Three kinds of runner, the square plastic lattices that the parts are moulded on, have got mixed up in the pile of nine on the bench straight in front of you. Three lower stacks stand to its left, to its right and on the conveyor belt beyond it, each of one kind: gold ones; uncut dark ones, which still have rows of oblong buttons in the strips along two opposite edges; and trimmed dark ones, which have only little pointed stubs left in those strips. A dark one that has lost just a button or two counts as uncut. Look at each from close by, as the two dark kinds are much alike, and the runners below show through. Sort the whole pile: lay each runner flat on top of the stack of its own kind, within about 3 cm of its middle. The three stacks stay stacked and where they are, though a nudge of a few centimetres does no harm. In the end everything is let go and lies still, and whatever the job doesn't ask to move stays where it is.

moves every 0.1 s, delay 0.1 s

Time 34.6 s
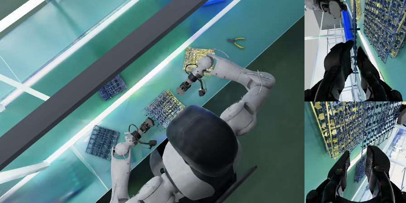C580 R544815316443555439463416459026e644758315 L501811275570523568483597485004e461771155

hold
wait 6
L487500492500498500497
L475501484500496500497
L471505481498495501497
L471505481498495501497
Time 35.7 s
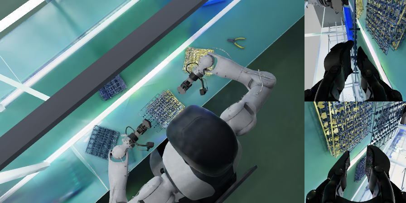C580 R544816316443555438463416460026e644757315 L493810270566523571484597484004e460766151

L469504480499494501497
L467505479499494501497
L478505484499496500497
L478505484499496500497
L473504481499495500497
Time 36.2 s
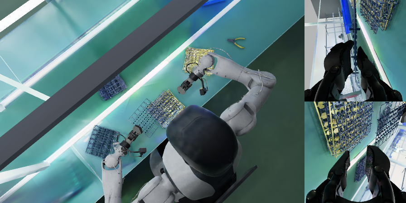C580 R544816316443555438463416460026e644757315 L481811263560522577486598483004e458758146

L467505479498494501497
L478504485499496500497
L478504484499496500497
L473504481499495500497
L467505478499494501497
